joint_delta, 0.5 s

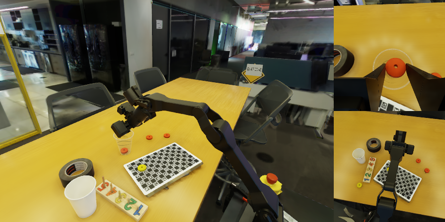R joints 9 133 128 -42 0 0, 605 99 141, 68 11 -73, 16 -99 0, 33. Camera 36 457 542, 60 -68 -42, -74 -67 3

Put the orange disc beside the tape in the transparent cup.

R500565539520498500513
